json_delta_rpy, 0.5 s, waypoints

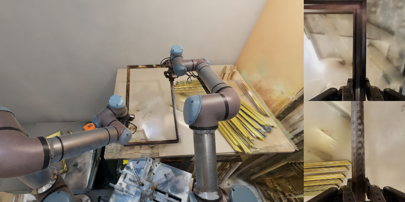R 833 -193 180, 24 0 -97, 1 100 1, 27. L 495 160 95, 24 -1 -97, 0 100 -1, 27. Camera -64 -16 940, 66 -1 -75, -3 -100 -2

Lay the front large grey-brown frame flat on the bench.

{"right": {"position": {"x": -2.8, "y": 14.3, "z": -39.8}, "rotation": {"roll": 0.0, "pitch": 4.1, "yaw": 0.0}, "grip": 0.00}, "left": {"position": {"x": -9.4, "y": 16.4, "z": -16.0}, "rotation": {"roll": 0.2, "pitch": 4.2, "yaw": 0.0}, "grip": 0.00}}
